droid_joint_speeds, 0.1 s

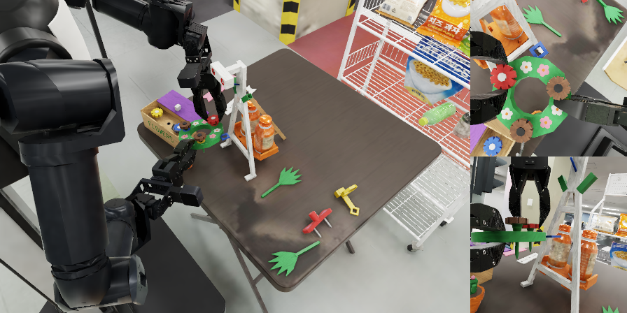R joints 19 -28 55 -95 -90 -33 21, 303 -22 7, 88 46 -13, 0 -26 -97, 16. L joints -59 33 -85 -98 -19 13 -67, 402 8 28, -1 -25 -97, -62 76 -19, 40. Camera -38 -644 820, 39 49 -78, 78 -63 0

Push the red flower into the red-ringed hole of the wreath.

[0.00, 0.00, 0.00, 0.00, 0.01, 0.01, 0.04, 1.00, 0.00, 0.00, -0.01, 0.00, -0.01, 0.00, 0.02, 0.43]
